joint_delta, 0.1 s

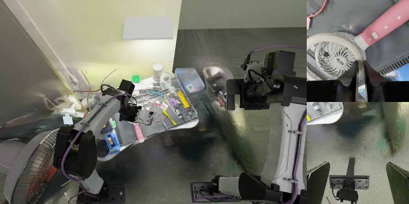R joints -11 85 110 -88 -6 -10, 273 -296 305, 47 1 -88, 1 -100 -1, 87. L joints -18 103 76 -58 19 90, 324 123 75, -2 -34 -94, -94 31 -10, 8. Camera -11 14 860, 48 0 -88, -2 -100 -1

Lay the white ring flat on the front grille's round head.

R500500500500500500499 L520467486470499541492
